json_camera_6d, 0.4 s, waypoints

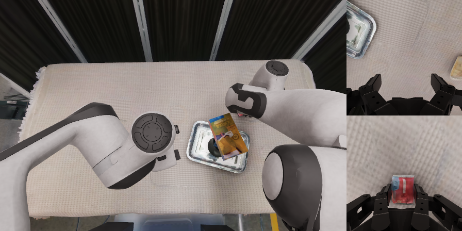R 325 -27 904, 2 36 93, 43 84 -34, 37. L -56 70 656, -6 13 99, -95 29 -10, 85. Camera 854, -1 -36 -93
{"right": {"position": [0.325, -0.027, 0.904], "rotation": [0.904, -0.404, 0.139, 0.426, 0.839, -0.337], "gripper": 0.037}, "left": {"position": [-0.056, 0.070, 0.656], "rotation": [0.295, 0.950, -0.102, -0.954, 0.285, -0.097], "gripper": 0.085}}

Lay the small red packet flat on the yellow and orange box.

{"right": {"position": [0.325, -0.046, 0.859], "rotation": [0.835, -0.516, 0.189, 0.549, 0.774, -0.315], "gripper": 0.000}, "left": {"position": [-0.056, 0.069, 0.656], "rotation": [0.294, 0.950, -0.102, -0.954, 0.284, -0.099], "gripper": 0.085}}
